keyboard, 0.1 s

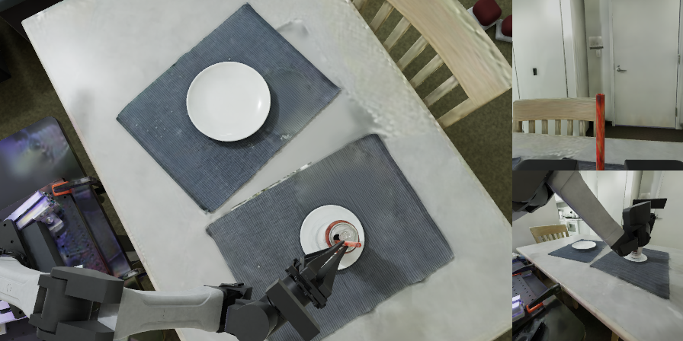R 143 672 -4, 75 -19 63, 65 4 -76, 6. Camera 836, -1 98 20, 100 1 0

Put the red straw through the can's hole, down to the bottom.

> x6
